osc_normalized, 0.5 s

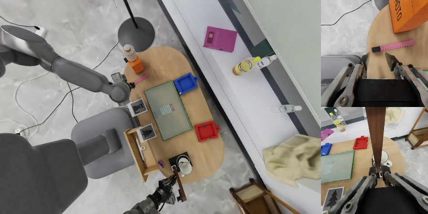R 358 -310 169, 73 0 -69, -3 -100 -4, 16. L 284 322 63, 2 37 -93, 100 -2 1, 46. Camera 411 54 841, 2 6 -100, 93 -37 0

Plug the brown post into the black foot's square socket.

[-0.002, -0.041, -0.096, -0.029, -0.021, 0.015, 1.00, 0.000, 0.000, 0.000, 0.000, 0.000, 0.000, -0.04]
